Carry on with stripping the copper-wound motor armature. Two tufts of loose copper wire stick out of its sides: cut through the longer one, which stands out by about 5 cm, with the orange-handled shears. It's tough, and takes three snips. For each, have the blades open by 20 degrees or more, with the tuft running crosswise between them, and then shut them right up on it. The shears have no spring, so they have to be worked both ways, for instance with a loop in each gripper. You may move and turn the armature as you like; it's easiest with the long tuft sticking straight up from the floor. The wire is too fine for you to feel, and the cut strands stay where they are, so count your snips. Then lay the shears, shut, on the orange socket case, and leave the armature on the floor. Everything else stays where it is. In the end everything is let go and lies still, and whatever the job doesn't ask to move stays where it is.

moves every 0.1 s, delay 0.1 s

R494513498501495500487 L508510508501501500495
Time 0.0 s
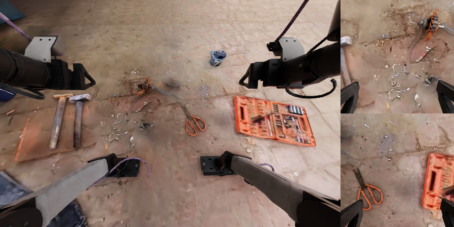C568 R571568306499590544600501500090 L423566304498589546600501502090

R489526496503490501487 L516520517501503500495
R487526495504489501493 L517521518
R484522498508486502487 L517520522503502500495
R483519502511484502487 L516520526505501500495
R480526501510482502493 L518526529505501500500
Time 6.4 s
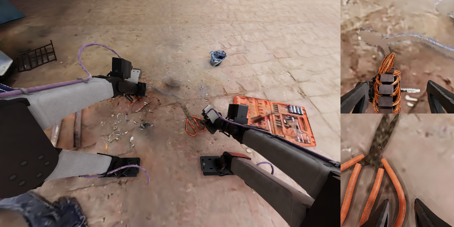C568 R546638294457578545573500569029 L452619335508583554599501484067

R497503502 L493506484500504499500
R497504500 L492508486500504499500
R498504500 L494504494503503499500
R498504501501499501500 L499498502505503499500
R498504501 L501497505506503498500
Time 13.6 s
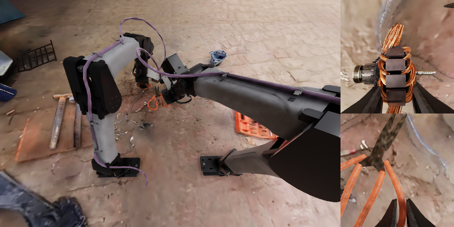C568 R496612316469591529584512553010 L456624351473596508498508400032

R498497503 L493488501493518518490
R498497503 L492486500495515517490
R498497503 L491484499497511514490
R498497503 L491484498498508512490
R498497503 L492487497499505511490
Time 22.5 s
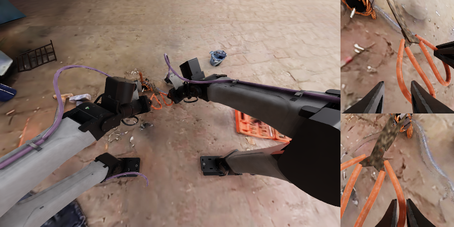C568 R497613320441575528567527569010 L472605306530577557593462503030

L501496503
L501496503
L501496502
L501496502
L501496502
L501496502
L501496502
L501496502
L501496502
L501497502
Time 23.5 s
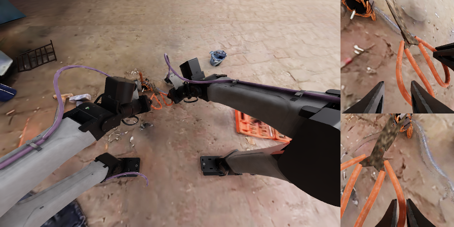C568 R497613320441575528567527569010 L472604307529576558592462503030

L501497501
L500498501
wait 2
L501503504499501500500
L502508508
L504513511497502500500
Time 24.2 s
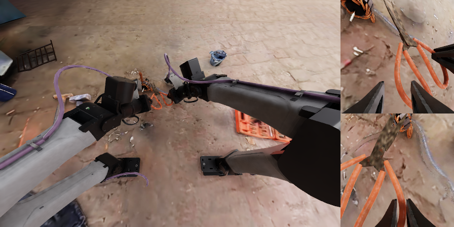C568 R497613320441575528567527569010 L473605308529576558592462503030

L506515512497504500500
L505512512499503500500
L506508511500503499500
L505506509
L504506508
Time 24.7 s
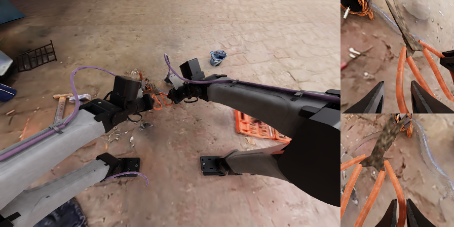C568 R497613319441576528567527569010 L474610311530577556593462503030

L503504506501502500470
L502502504501502500470
R500498502 L500503501500502501488
R500499503 L503503499499503500490
R500499503 L502503499499503500490
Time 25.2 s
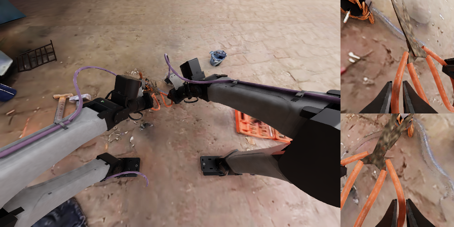C568 R497613319441576527566527570010 L474610313529577557592462504011

R500499503 L502503499499503500490
R492497510500495499492 L492498503498505498490
R485494518500489499492 L483493506497507496490
R478493527499484500492 L476491511496509495490
R475494530499481501492 L474491512495510494490
R479499530497480500492 L478496512493512494490
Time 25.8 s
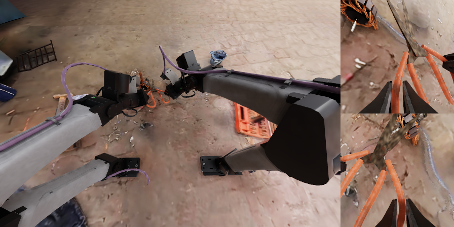C568 R490609326437575521556525579010 L466607318534575557591458500011

R483505528496480499492 L482501511492513492490
R485508529495482499492 L485505513492512492490
R488510526495485499492 L489507511492511493490
R492510518495489499492 L495506506493509494490
R495510514495494499492 L498506504494508495490
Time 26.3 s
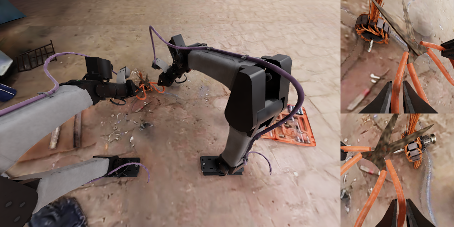C568 R482610339435576506538526589010 L457608328542575551588453496011

R495510512495497499492 L499506503495507496490
R494511513496499500492 L498506505495506497490
R494511512496499500492 L498506504496505497490
R496510508496500500492 L501505500496505498490
R496509507496500501492 L501504499496504498490
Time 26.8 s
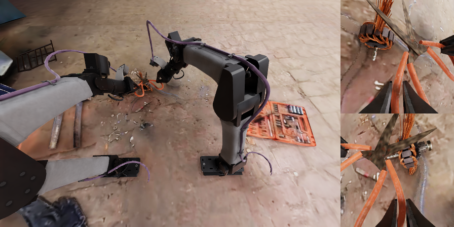C568 R480611343436576503536526590010 L455609332545575549587451495011

R496509507497500501492 L500504500496504498490
R495510509497500501492 L500505501496504498490
R495510510496500500492 L499505501496504498490
R495511509496500500492 L499505501496504498490
R496510506496500500492 L501505498496504498490
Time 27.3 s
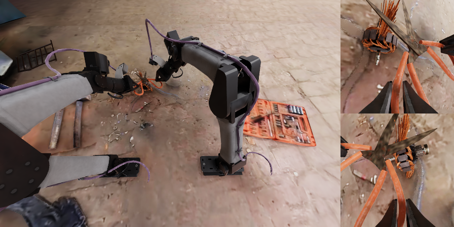C568 R479611346435576503535526590010 L453610335545575549587451495011

R498510503496501500492 L503504495496504498490
R499509501496501500492 L503504494496504498490
R499509501496501500492 L503504494496504498490
R499509501496501500492 L503504494496504498490
R499509501496501500492 L503504494496504498490
R499509501496501500492 L503504494496504498490
R499509502497501500492 L504503494496504498490
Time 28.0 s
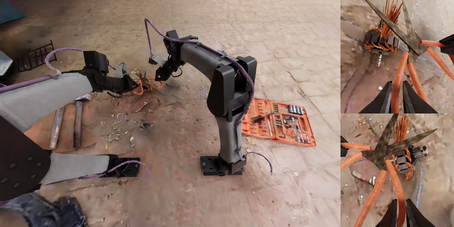C568 R479612346436576503535527590010 L453610335546575548587451494011

R499508502497501501492 L504503494497503498490
R499505502 L504501495498502498490
R500504503 L504500495
R500503503 L504500496
R500503503 L505499496
R500503503 L505500496
R500504503 L505499496
R500504503 L504499496
R500504503 L504499496
R500503503 L505499496
R500503503 L505499496
R500503503 L505499496
R500503503 L504499496
R500503503 L504500496
R500503503 L504499496
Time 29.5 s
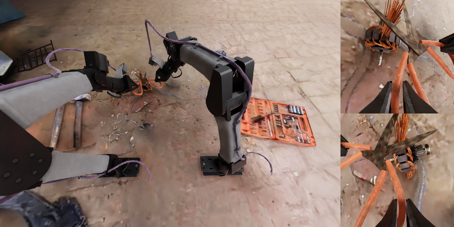C568 R478613346435576501535529589010 L453611334546576546587451494011

R500503503 L505499496
R500502504 L505499497
R501502504 L504499497
R501502504 L504498497
R501502504 L504498497
R501501504 L504498497
R498504499500505499492 L501503497500497500490
R495506493500508498492 L498508495501492502490
R495505488500515496492 L500506493501485503490
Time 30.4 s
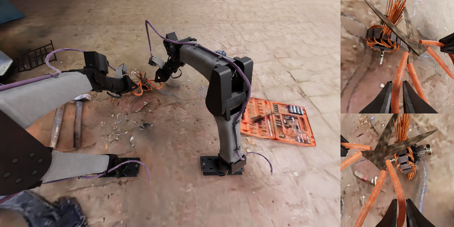C568 R477615345434575500536531588010 L452613334544577546588452496011

R497495486501521494492 L505498493502480503490
R497480491504524494492 L507485500507477505490
R497477496506525493492 L506483502507476505490
R497482500506519495492 L503487504507482504490
R498487500506517495492 L503491504506484503490
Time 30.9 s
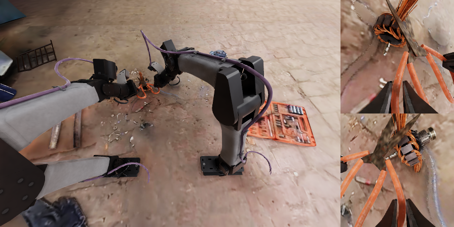C568 R476616339440579510557533575010 L454614330528580554588457517011

R498488499506516495492 L504492503506485503490
R499487497506514495492 L506491502506487502490
R499484497507511496492 L506488502506490502490
R499483499508508496492 L505487503507493502490
R498484498509505497492 L506488503506496501490
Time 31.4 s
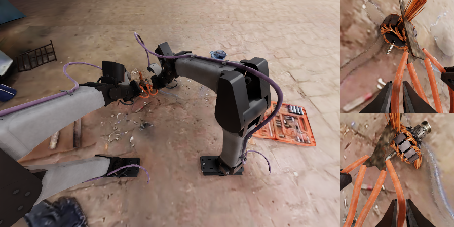C568 R475616337445582516568533566010 L456615330518580556587460529011

R497484497509503497492 L506488502506497501490
R498485497509502498492 L506489502506499500490
R498485498509500498492 L505488502506499500490
R498485499509499498492 L504489502506500500490
R497484500509499498492 L504488503506500500490
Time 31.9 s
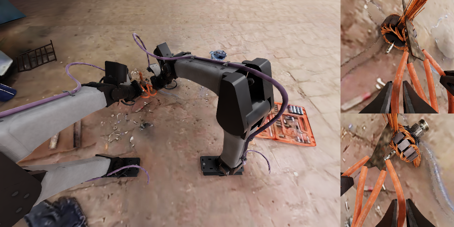C568 R475616336446582518570533563010 L456615330516581557587460531011

R498484500509499498492 L504488502506500500490
R498484500509499498492 L504488502506500500490
R498485499509499498492 L504488502506500500490
R498484500509499498492 L504488502506500500490
R498484500509499498492 L504488503506500500490
R498485500509499498492 L505489503506500499490
R499486500508500498492 L505491504505501499490
R499488500508500497492 L505492504504501499490
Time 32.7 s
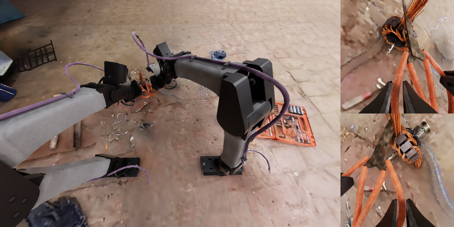C568 R475615336445582518569532564010 L456614329515580558586460532011

R499488500508500497492 L505492504504502499490
R499488500508500497492 L505492504504502499490
R499488500508500497492 L505492504504502499490
R499488500508500497492 L505492504504502499490
R499488500508500497492 L505492504504502499490
R499489500507500498492 L505493504504501499490
R498493499506500498492 L505496503
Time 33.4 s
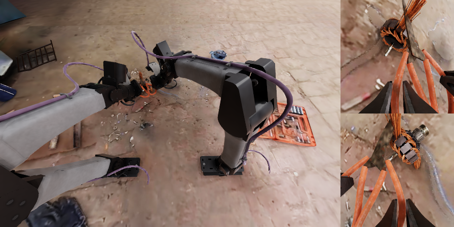C568 R475613337446582521570529565010 L456612330516578561586459530011

R497497498503499499492 L503500502
R496500497 L502503500
R495501497 L501503500
R495501497 L501503500
R498502503502494500492 L495503501499504499490
R501503510502490501492 L490503502498508498490
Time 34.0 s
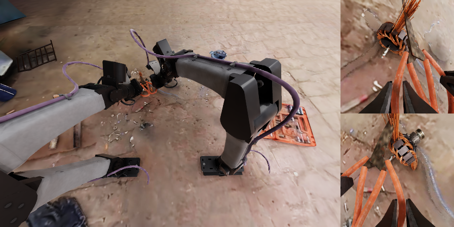C568 R476612337447582523571528565010 L457611331517577562586459528011

R502506515503482502492 L487504504498516497490
R502510518503475504492 L487506504497523496490
R503516519502471506492 L489512504496526496490
R507522517500470505492 L493518503494529495490
R508523509498477503492 L498519499494522495490
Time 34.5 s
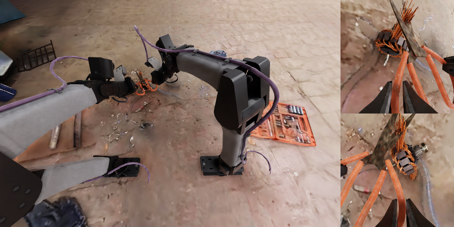C568 R475612344438578514552526581010 L452611334533575558589455507011

R507520502497484502492 L501518495494515496490
R506514491496499499492 L505513489494500499490
R504509486495511497492 L508509489496488501490
R502508483495518496492 L509509489496481502490
R500500486497522495492 L507503491498478503490
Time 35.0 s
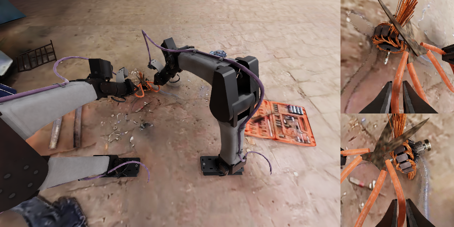C568 R477618341439579509550530581010 L454616331535577553588454508011

R496494493500521496492 L503497499501479504490
R496495497501519496492 L502498502502480504490
R496498496501514497492 L503501501501485503490
R496501495501510498492 L503503499500489502490
R496500494501506499492 L503503499500493502490
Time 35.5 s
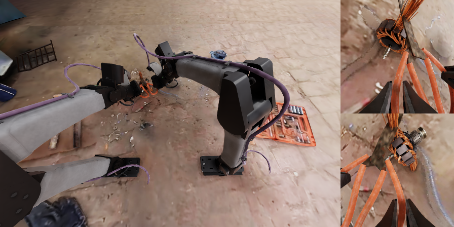C568 R476616338446582521569528567010 L456615331519577560587458526011

R495499495502502499492 L504501499500496501490
R495498497 L502500500
R496498497
R496498497
R495499497
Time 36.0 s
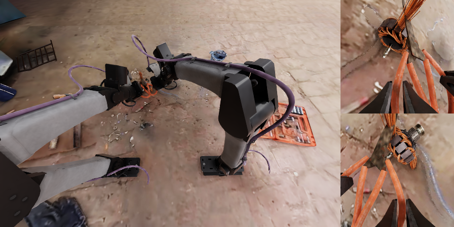C568 R476616337448582523571528565010 L457615331517577561586459528011

R499501504502494501492 L496502502499503499490
R503503512502490502492 L492502504499507499490
R505505517503482503492 L489503505499516497490
R504506519503474505492 L487503506498522496490
R503509519502471506492 L489506506496527495490
R506513516500471505492 L491509503494529495490
R506513507498478503492 L496510497494522495490
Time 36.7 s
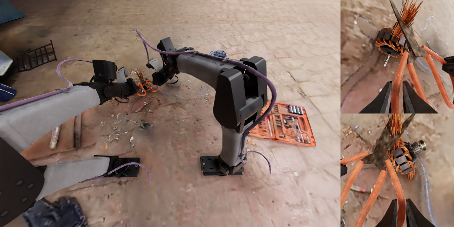C568 R475614345439578514552526581010 L452613335533575558589455507011

R505513498496485502492 L499510491494515496490
R504511487495499499492 L503510486494500498490
R503509483494510498492 L506509486495489501490
R501507481494517497492 L508508487495482502490
R500499485497521496492 L506502491498478503490
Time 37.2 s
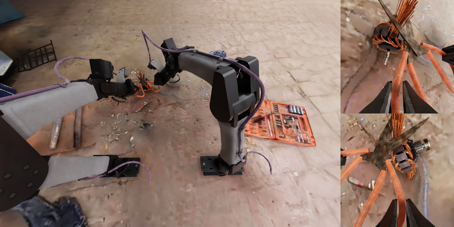C568 R477618341439579509551530581010 L454616331535577553589454508011

R496494494500521496492 L503497499501479504490
R495495496501519496492 L501498501502481504490
R495498496501514497492 L501501500501485503490
R495500494501510498492 L502502499500489502490
R495499494501506499492 L503502499500493501490
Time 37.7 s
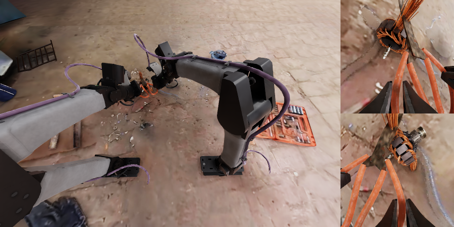C568 R476616338446582521569528567010 L456615331519577560587458526011

R495498495502502499492 L503501499500496501490
R495498497
R495498497
R495498497
R495498497
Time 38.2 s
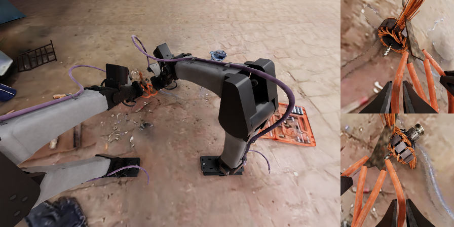C568 R476616337448582523571527565010 L457615331516577561587459529011

R499501504502494501492 L496501502499504499490
R503503511502491502492 L491502504499507498490
R504504517503483504492 L488502505499516496490
R503506519503475505492 L487503507498522495490
R502508520502471506492 L488505506497527495490
R505512517500470506492 L491508504495529494490
R505512507498477504492 L496509497494522495490
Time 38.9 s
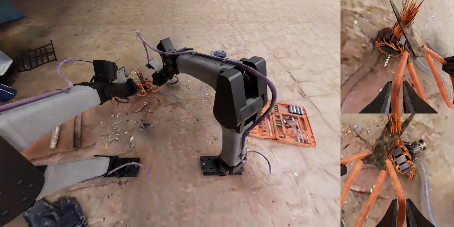C568 R475614345439578515552525582010 L452613335533575558589455507011

R505512498496485502492 L500510492493515496490
R505510487494500499492 L503509486494500498490
R503508483494511498492 L506508487495489500490
R501506482494517497492 L507507487496482502490
R499499486496521496492 L506501491498479503490
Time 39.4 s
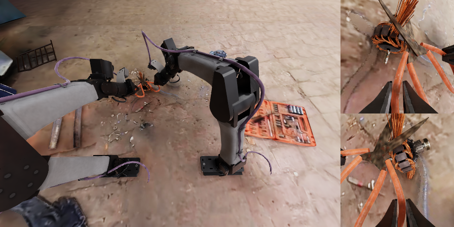C568 R477618341439579510551529581010 L454616331534577553589455509011

R497494496500516498492 L500496499501484503490
R497495498501515498492 L500498502502486503490
R497499498501514498492 L501501501501486502490
R498501498500511498492 L500503499500489501490
R498499497500508499492 L500501499500492501490
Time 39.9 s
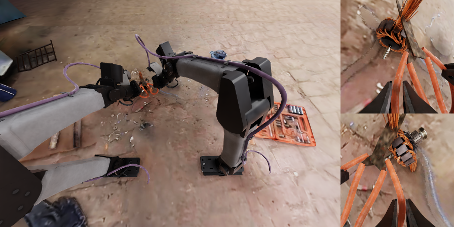C568 R476616338445581520567528569009 L456615331521578560588458524011

R497497497501505499492 L500499500500494501490
R498497497501504499492 L501499499500495500490
R497497496 L502500499500497500490
R496497495 L503500499
R497499496 L503501499
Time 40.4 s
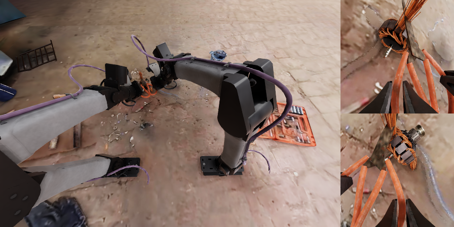C568 R476616337448582523571527565009 L457615331517577561587459529011

R496499496
R495498497
R495498497
R495498497
R495498497
R495498497
R495498497
R500497488 L506498492
R505495480500499500492 L511496484500501500490
R510490471 L514490474
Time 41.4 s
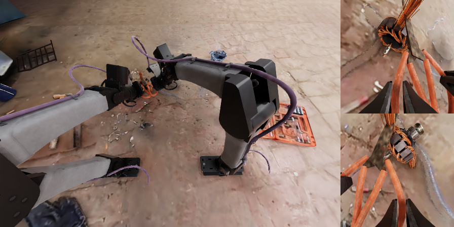C568 R478616335449583523572526565009 L459615329517578561587459528011

R511486468 L513486469
R508488472 L510487473
R505491479 L506491480
R500498488 L503497489498500500518
R499504492 L501503494497501500518
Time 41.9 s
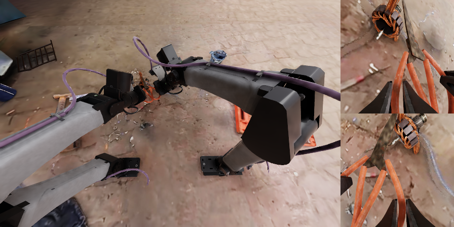C568 R482609326448582525571525566009 L463609320517576563587459527013

R498505494497499500492 L500505496497501500514
R500506494497499500492 L494505499498498501500
R500505494497498500492 L493505500498497501500
R500505494497498500492 L493505500498497501500
R500505494497498500492 L488492492498497501500
R500505495497498500492 L484481484498497501500
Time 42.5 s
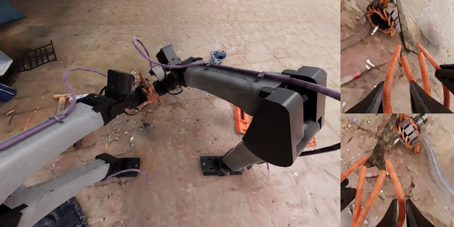C568 R481609326449582526572525565009 L465609318519577561587458525028

R500505494497498500492 L484480485499497501500
R501505495497499500492 L476477487500499503500
R502505495497499500492 L469477489500501505500
R502506495497499500492 L466479490499502506500
R515500491496500502492 L460480492501505509500
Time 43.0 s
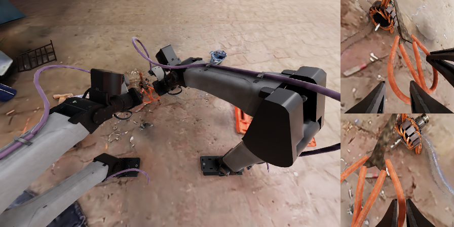C568 R481609326448581526572525565010 L459599311521575563588458520028

R529494486495501505492 L459483492501510511500
R530491486495501506492 L464490494501510511500
R535484488496503509492 L467489494501512511500
R536483489496504511492 L470489495502513511500
R540487484494505513492 L467486495503513510500
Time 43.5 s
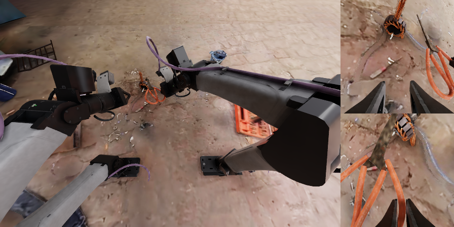C568 R491606322445579527573531561010 L447594309522575562594467507028

R529491487494503511492 L474488497502509508500
R527492488495503512492 L478489496502510508500
R529493487495503513492 L478490496502510508500
R537495482494504514492 L474489496502510508500
R528495487495503512492 L477491497501506506500
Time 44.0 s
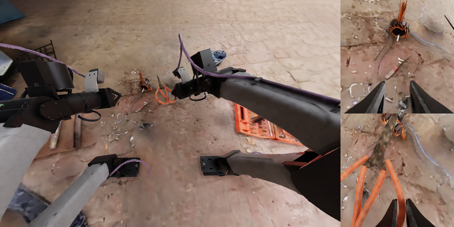C568 R507604318438573530574542552009 L439590307523574563597476493028

R526495488496502513492 L482492498501506505500
R528499487497502514492 L483495498500506504500
R535502482496503516492 L479495498499505504500
R527500486497502512492 L482496499499503503500
R524498487499499509492 L488497499
